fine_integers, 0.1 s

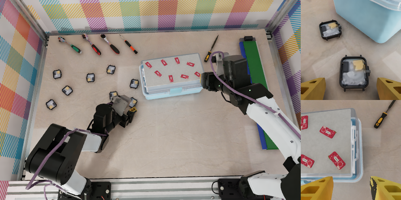R 400 -185 167, 64 21 -74, 14 -98 -15, 41. L 343 147 24, 71 -48 -51, -56 -83 1, 57. Camera 28 38 902, 36 1 -93, -2 -100 -2
39990,-18537,16739,-27621,-1177,-10306,4115,34282,14674,2362,23923,-7199,13630,5672

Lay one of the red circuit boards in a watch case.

39363,-14362,16633,-29534,-906,-6805,4066,35237,14261,3390,23578,-7167,14166,5670
